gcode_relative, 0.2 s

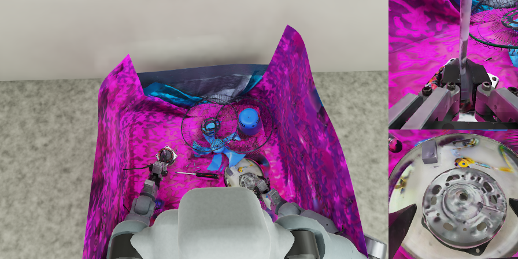R 259 -236 36, 58 40 -71, 58 -82 1, 101. L 398 177 99, 88 -29 -39, -31 -95 0, 8. Camera 36 47 1583, 31 -1 -95, -3 -100 0

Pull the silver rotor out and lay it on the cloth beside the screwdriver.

T1 G91 G1 X1.8 Y2.9 Z22.6 A-1.1 B2.4 C0.1 S101.4
T2 G91 G1 X-0.2 Y-0.4 Z9.4 A0.0 B0.0 C0.0 S0.0
